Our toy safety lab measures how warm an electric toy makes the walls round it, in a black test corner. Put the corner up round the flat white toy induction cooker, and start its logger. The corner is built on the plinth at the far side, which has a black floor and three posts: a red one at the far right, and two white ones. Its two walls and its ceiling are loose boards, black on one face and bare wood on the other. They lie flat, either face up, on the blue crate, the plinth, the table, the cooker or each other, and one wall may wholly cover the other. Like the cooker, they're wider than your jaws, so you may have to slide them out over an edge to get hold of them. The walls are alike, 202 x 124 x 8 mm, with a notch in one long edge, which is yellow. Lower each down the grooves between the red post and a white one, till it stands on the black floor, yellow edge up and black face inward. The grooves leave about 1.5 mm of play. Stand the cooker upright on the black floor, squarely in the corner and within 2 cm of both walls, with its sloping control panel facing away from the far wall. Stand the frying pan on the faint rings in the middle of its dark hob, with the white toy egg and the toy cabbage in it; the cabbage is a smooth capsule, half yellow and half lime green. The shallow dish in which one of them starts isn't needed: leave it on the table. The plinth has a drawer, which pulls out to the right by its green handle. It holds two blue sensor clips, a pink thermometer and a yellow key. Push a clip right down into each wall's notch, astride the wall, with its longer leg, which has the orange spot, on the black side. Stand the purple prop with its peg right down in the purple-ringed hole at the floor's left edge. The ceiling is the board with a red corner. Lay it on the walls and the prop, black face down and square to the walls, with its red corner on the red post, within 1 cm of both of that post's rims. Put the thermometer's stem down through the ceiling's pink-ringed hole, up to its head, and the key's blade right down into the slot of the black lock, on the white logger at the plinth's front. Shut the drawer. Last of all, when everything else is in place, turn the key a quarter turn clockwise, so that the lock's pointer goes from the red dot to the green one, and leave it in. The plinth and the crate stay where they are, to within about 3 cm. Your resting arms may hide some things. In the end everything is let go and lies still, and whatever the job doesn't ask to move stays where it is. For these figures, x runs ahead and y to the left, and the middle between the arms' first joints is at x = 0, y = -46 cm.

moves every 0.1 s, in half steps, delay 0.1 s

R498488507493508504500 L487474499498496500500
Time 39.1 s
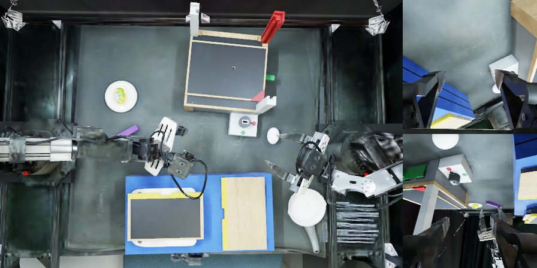C586 R550673254429560537459509409064 L495692257554584508538467586065

R495478514485516508500 L473446498495492503500
R492468516482520510500 L468424497492490502500
R490464519480522513500 L460420497490484500500
R488462519479522513500 L455418500489480498500
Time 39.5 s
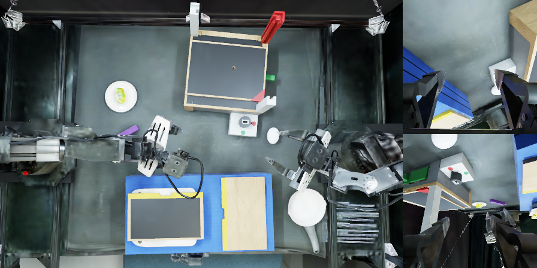C586 R550671256430560539452501412064 L489687257550586508535471589065

R491464521478524511500 L449420502487478499500
R491466521479524513486 L445424501485478499500
R493468520478524511486 L443428501485476499500
R493468520480522511491 L441430504485476497500
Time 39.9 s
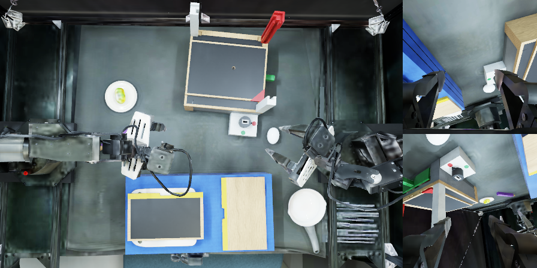C586 R550667260433561541441489420056 L480675257548588507524479595065

R493470522480524511500 L441430504487476497500
R495470522480524511500 L442432506487476497500
R495472524480524511500 L444434505487476499500
R497474523480524511500 L445430503487478497500
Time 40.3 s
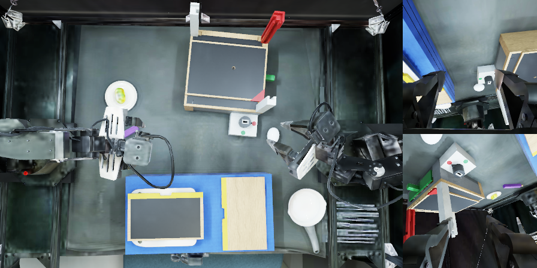C586 R550664264436563543431477431051 L470665258547588507510487599065

R498476525482526510500 L447424502488478495500
R497474521482524510500 L449422502488480493500
R497478523482524510500 L449424502488482493500
R497480523482524510500 L449424502490482492500
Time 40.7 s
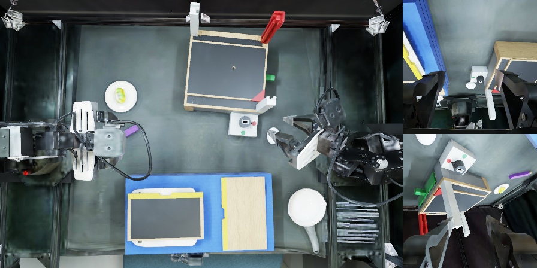C586 R551661269439565546423467445051 L459654258547588506497494600065

R497480523482524510500 L449426502490482492500
R498480525478528511500 L469448501495488495500
R501484531474532510500 L488470501497494497500
R502486534474536510500 L500484502
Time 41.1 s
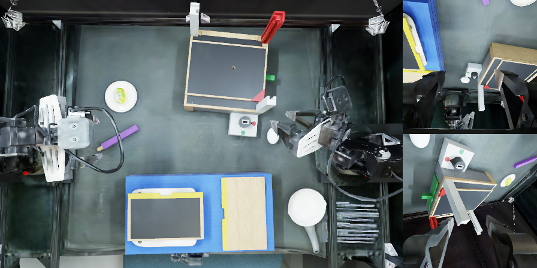C586 R552660273444568547418458462051 L452645258548587506489500599065

R502488534472536511500 L504488501
R501492531474536510500 L505488503
R501494531474536510500 L504488501
R501498531474536510500 L504490501
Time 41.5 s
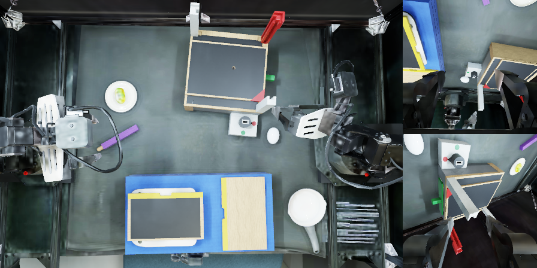C586 R553660279451573548414449489051 L451644258548587506488500599065

R501498531474536510500 L502496501
R501502531473538508500
R501504529473536508500
R501506531473536508500
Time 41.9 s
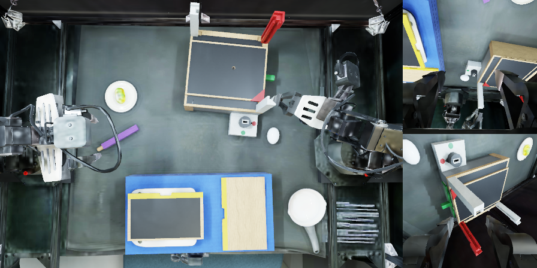C586 R555661284458579546417446516051 L452643258549587506488500599065

R501508529474536510500
R501510531474536510500
R500510527474536510500
R501512529474536510500
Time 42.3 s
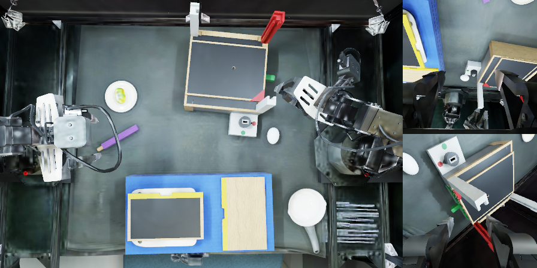C586 R557665288465584541426448543051 L452643258549587506488500599065

R499512529473536508500
R501516529473536508500
R500518527473536508500
R500518527476538510500
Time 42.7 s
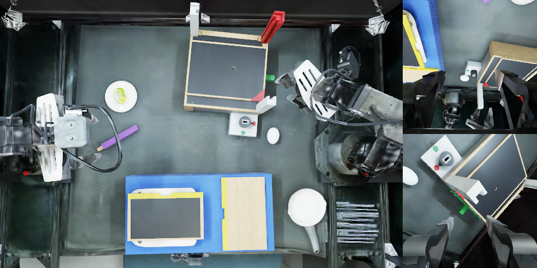C586 R558669292470589533440455566051 L452643258549587506488500599065

R500520527476538510500
R500522527476536510500
R501522529475536508500
R501524529473536508500
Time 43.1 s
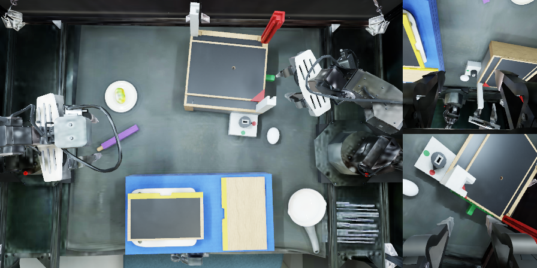C586 R559675296474593525458466584051 L452643258549587506488500599065

R502526526474538510500
R504530526476538510500
R502532526475538508500
R504538524475538508500
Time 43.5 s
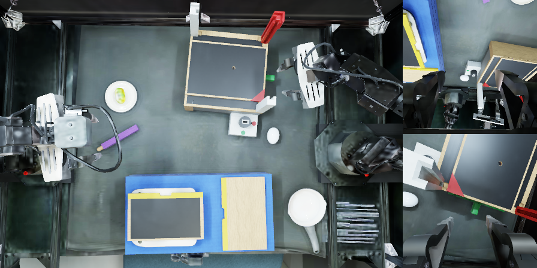C586 R561681300475596515480479596051 L452643258549587506488500599065

R504536524477536508500
R500524516485524506500
R498522511489518505500
R498522507491514504500
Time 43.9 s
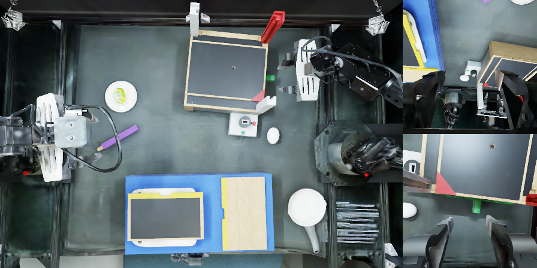C586 R562688303475596508498491600051 L452643258549587506488500599065

R499522506493512504500
R499518506493512504500
R499516504494510501500
R500516502494510501500
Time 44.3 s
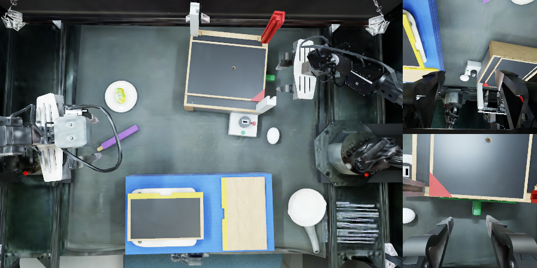C586 R562692304474596505504496600051 L452643258549587506488500599065

R501516504494508501500
R501516504495508503500
R501508504497508503500
hold
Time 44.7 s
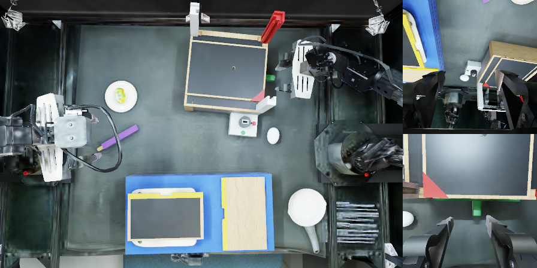C586 R562695305474597503508499600051 L452643258549587506488500599065

hold
hold
hold
hold
hold
